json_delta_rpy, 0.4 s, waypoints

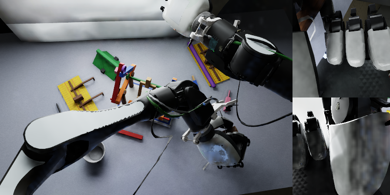R 577 -102 271, 51 -18 -84, -69 -67 -27, 18, tips 23 95 79, 27 55 85, 23 74 8, 40 72 -2, 58 70 -13. L 332 -207 80, 36 -36 -86, -91 -33 -24, 26, tips 35 -97 69, 36 -49 77, 15 -76 6, 30 -74 -6, 46 -72 -18. Camera 166 40 744, 40 -2 -92, -6 -100 0

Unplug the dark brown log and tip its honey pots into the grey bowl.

{"right": {"position": {"x": -0.1, "y": 0.2, "z": 0.2}, "rotation": {"roll": 0.0, "pitch": -0.1, "yaw": 0.0}, "grip": 0.25, "thumb": {"thumb_x": 0.0, "thumb_y": -0.2, "thumb_z": 0.0}, "index": {"index_x": 0.1, "index_y": 0.6, "index_z": -0.3}}, "left": {"position": {"x": 14.6, "y": 34.1, "z": 22.2}, "rotation": {"roll": -4.3, "pitch": -21.0, "yaw": -14.6}, "grip": 0.00, "middle": {"middle_x": -0.1, "middle_y": 0.0, "middle_z": -0.1}}}
